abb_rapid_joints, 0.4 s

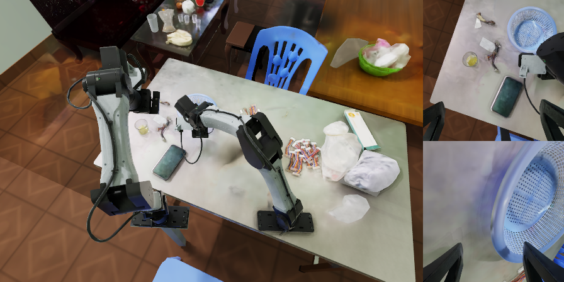R joints 48 127 99 -42 22 -49, 381 101 55, 49 -1 -87, 87 6 48, 63. L joints 13 76 99 -85 5 12, 269 277 319, 48 2 -88, 1 -100 -2, 98. Camera -186 34 884, 51 2 -86, 4 -100 0
T_ROB_R: MoveAbsJ [47.8,127.0,98.9,-42.2,21.6,-49.1], vmax, fine, tool0;
T_ROB_R: g_MoveTo 63.3;
T_ROB_L: MoveAbsJ [13.1,76.2,99.2,-84.7,5.1,11.7], vmax, fine, tool0;
T_ROB_L: g_MoveTo 98.1;

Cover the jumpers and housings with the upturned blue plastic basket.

T_ROB_R: MoveAbsJ [46.7,130.3,101.4,-38.6,18.9,-53.7], vmax, fine, tool0;
T_ROB_R: g_MoveTo 62.6;
T_ROB_L: g_MoveTo 98.2;
